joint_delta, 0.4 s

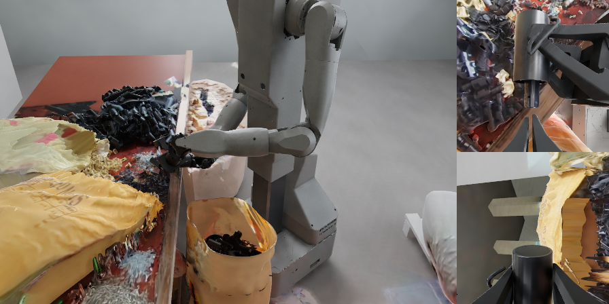R joints 13 -1 14 74 -109 21 48, 509 -168 142, 93 -27 23, 26 6 -96, 32. L joints 21 16 -45 -83 -20 35 61, 510 -91 148, 1 -55 -84, -100 -7 3, 4. Torso joints -179. Base. Camera 1213 1140 1189, -53 -63 -56, -77 64 0

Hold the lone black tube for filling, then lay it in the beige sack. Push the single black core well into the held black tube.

R500500501498500498501468 L505476496515490501498500
